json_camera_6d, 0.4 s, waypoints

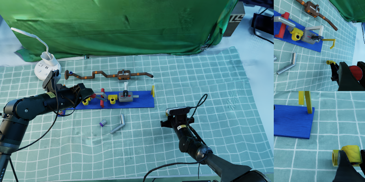R 165 104 879, -12 -40 91, 99 -11 8, 24. L -173 8 666, 56 -18 81, 65 -51 -56, 18. Camera 902, 2 -43 -90
{"right": {"position": [0.165, 0.104, 0.879], "rotation": [-0.070, -0.909, -0.411, 0.990, -0.114, 0.082], "gripper": 0.024}, "left": {"position": [-0.173, 0.008, 0.666], "rotation": [-0.515, -0.840, 0.172, 0.650, -0.513, -0.560], "gripper": 0.018}}

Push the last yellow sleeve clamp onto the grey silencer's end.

{"right": {"position": [0.164, 0.102, 0.875], "rotation": [-0.073, -0.905, -0.419, 0.990, -0.118, 0.083], "gripper": 0.011}, "left": {"position": [-0.173, 0.008, 0.666], "rotation": [-0.515, -0.840, 0.173, 0.650, -0.514, -0.560], "gripper": 0.002}}
